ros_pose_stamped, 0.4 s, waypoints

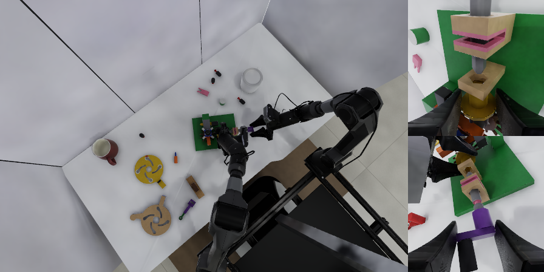R 275 -166 61, 37 73 -58, 65 -65 -40, 44. L 359 -42 48, 58 -11 -81, -71 43 -56, 39. Camera 240 140 1022, 15 -12 -98, -63 -78 0
right_pose: {position: {x: 0.2751, y: -0.1661, z: 0.0612}, orientation: {x: -0.850, y: -0.257, z: -0.316, w: 0.333}}
right_gripper: {position: 0.0440}
left_pose: {position: {x: 0.3587, y: -0.0420, z: 0.0485}, orientation: {x: -0.494, y: 0.813, z: -0.208, w: 0.228}}
left_gripper: {position: 0.0393}

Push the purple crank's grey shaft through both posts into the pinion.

right_pose: {position: {x: 0.2761, y: -0.1617, z: 0.0612}, orientation: {x: -0.849, y: -0.252, z: -0.313, w: 0.342}}
right_gripper: {position: 0.0377}
left_pose: {position: {x: 0.3592, y: -0.0426, z: 0.0484}, orientation: {x: -0.492, y: 0.814, z: -0.206, w: 0.230}}
left_gripper: {position: 0.0279}
